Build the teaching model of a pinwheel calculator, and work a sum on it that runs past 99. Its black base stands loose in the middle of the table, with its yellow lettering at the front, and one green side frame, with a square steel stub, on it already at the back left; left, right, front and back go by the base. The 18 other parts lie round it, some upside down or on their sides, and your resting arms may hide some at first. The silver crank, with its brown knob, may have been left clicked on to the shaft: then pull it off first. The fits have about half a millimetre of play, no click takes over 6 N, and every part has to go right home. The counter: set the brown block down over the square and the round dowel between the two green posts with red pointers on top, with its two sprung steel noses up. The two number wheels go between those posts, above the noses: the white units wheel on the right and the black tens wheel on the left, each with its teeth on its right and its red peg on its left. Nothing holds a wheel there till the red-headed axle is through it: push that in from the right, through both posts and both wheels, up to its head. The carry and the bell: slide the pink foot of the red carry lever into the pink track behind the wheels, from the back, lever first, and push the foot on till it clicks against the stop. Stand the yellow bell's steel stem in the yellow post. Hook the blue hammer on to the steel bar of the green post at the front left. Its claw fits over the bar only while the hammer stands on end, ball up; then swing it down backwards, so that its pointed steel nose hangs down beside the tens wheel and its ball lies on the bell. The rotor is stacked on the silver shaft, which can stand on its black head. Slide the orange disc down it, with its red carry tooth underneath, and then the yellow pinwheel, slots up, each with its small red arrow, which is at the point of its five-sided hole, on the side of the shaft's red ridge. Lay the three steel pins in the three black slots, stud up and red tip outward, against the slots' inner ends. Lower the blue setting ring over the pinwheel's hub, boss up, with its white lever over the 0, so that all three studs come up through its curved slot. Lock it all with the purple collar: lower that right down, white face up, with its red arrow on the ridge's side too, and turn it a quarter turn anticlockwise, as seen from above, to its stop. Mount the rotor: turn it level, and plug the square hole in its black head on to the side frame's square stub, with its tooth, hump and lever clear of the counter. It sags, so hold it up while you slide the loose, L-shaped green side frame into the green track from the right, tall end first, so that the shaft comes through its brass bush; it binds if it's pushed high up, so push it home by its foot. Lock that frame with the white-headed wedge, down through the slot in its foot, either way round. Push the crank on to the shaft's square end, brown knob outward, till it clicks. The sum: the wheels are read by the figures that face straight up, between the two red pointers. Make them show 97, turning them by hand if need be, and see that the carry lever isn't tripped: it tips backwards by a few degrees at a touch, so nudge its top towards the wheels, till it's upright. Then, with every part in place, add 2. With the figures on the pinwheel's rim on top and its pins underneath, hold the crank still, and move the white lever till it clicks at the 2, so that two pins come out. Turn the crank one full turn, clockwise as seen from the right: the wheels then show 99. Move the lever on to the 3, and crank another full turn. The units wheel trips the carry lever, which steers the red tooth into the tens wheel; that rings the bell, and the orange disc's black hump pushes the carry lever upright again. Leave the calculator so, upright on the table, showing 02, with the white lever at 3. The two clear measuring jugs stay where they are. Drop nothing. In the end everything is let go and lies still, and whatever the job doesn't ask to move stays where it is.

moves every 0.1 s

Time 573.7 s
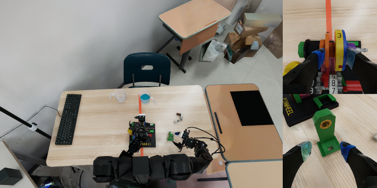C560 R548799333425550544552502586051e573731281 L496782352501576565600498500035e466748274

hold
hold
R496503502
R491506504501499499500
R493504504
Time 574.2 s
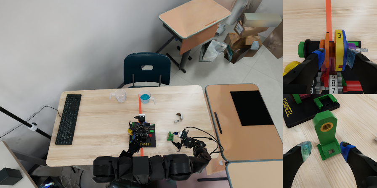C560 R546800333424549543551502586051e571732282 L496782352501576565600498500035e466748274

R495504503
R496506503
R493506503
R496503502
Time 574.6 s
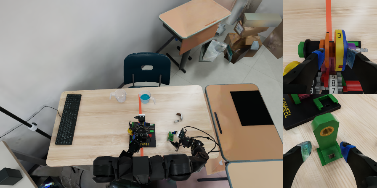C560 R544801335424549543551502586051e570733283 L496782352501576565600498500035e466748274

R498503502
R497504503
R495504504e499499506
R496504503e499499506
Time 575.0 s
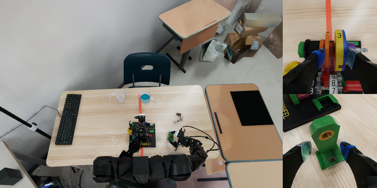C560 R542803336424549543550502586051e568733285 L496782352501576565600498500035e466748274

R499503501
hold
R501501500500501499471
R501501501500501499471
